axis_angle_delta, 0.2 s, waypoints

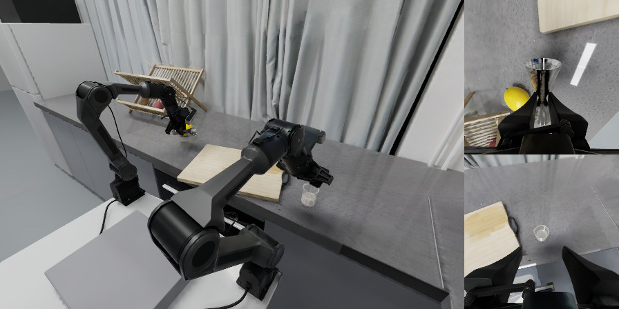R 187 -320 147, 62 -13 -77, -21 -98 -1, 74. L 310 290 75, 36 9 -93, -92 -15 -37, 18. Camera -317 -421 499, 71 48 -51, 56 -83 0

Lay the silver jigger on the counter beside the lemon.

right position: 0.0 0.0 0.0; rotation: 0.07 0.46 -0.89 0.1; gripper: 7.5
left position: -1.4 2.1 -2.5; rotation: 0.47 0.87 -0.12 8.9; gripper: 0.3
